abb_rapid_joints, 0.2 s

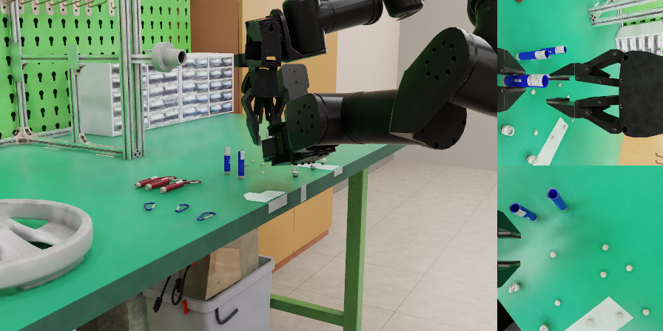R joints -64 -13 91 -79 -160 -17 -79, 449 23 83, -1 0 -100, -63 -78 0, 25. L joints 17 28 -24 -109 15 12 -9, 406 72 62, 73 -59 -35, -63 -78 0, 13. Camera -173 1087 297, 51 -83 -22, -85 -53 0
T_ROB_R: MoveAbsJ [-63.6,-12.8,90.5,-79.1,-159.9,-17.1,-78.9], vmax, fine, tool0;
T_ROB_R: g_MoveTo 25.0;
T_ROB_L: MoveAbsJ [17.0,28.0,-24.5,-109.2,14.7,12.3,-8.5], vmax, fine, tool0;
T_ROB_L: g_MoveTo 12.6;

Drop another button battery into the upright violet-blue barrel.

T_ROB_R: MoveAbsJ [-62.9,-12.5,92.1,-74.1,-160.1,-13.5,-75.7], vmax, fine, tool0;
T_ROB_R: g_MoveTo 24.5;
T_ROB_L: g_MoveTo 0.0;
